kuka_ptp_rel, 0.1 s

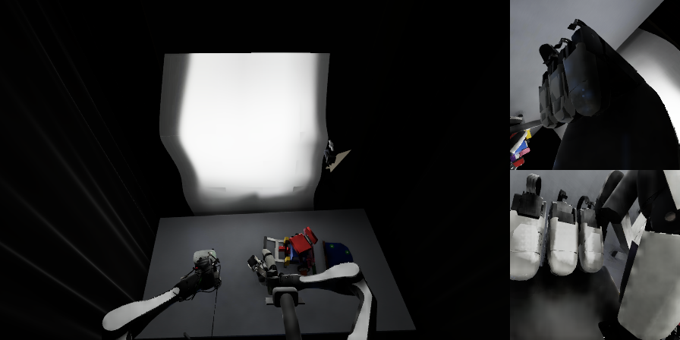R joints -33 -96 65 132 60 13, 480 5 93, 99 -13 0, -1 -10 100, 15, tips 31 95 74, 33 53 78, 25 75 10, 40 75 -2, 55 74 -17. L joints 24 -46 43 -123 -55 160, 375 238 115, -5 -54 -84, 91 32 -26, 84, tips 29 -130 72, 32 -20 78, 16 -73 11, 31 -72 -3, 44 -72 -18. Camera -56 55 1193, 70 -2 -71, -4 -100 -2

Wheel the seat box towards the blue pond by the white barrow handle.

R: PTP_REL {A1 -0.62, A2 1.84, A3 -1.06, A4 -0.19, A5 -0.67, A6 0.26}
R: GRIP(0.0)
L: GRIP(89.1)
